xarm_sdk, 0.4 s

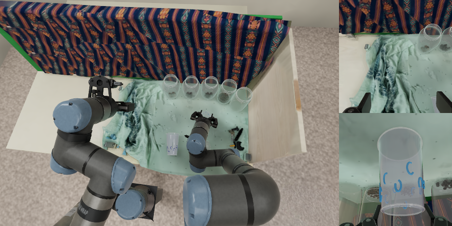R 485 -87 113, 72 -19 -67, 26 97 0, 58. L 371 283 433, 47 1 -88, 1 -100 0, 87. Camera 112 12 1097, 34 10 -93, 12 -99 -6
right.set_servo_cartesian([485.1, -86.8, 113.3, 179.8, 47.9, 165.0])
right.set_gripper_position(559)
left.set_servo_cartesian([371.3, 283.0, 433.2, -179.7, -28.3, 0.6])
left.set_gripper_position(849)

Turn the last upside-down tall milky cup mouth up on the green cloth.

right.set_servo_cartesian([484.2, -86.9, 108.0, 179.9, 47.8, 165.0])
right.set_gripper_position(555)
left.set_gripper_position(850)
